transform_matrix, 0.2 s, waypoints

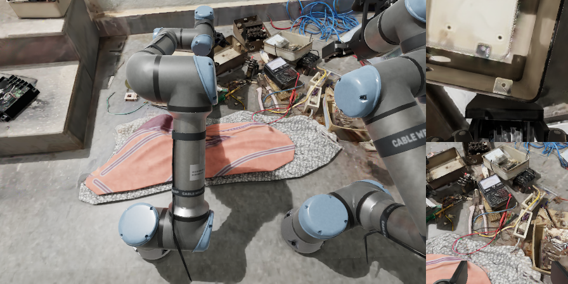R 374 -324 441, 52 -1 -85, -2 -100 0, 87. L 744 55 37, -1 0 -100, -73 -69 0, 59. Camera -162 40 942, 50 0 -87, -4 -100 -2
right matrix: 0.853 -0.015 0.521 0.374 -0.013 -1.000 -0.009 -0.324 0.521 0.001 -0.854 0.441; gripper: 0.087
left matrix: 0.685 -0.728 -0.008 0.744 -0.728 -0.685 0.003 0.055 -0.007 0.004 -1.000 0.037; gripper: 0.059

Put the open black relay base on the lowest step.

right gripper: 0.088
left matrix: 0.685 -0.728 -0.002 0.745 -0.728 -0.685 0.003 0.054 -0.004 -0.001 -1.000 0.099; gripper: 0.020
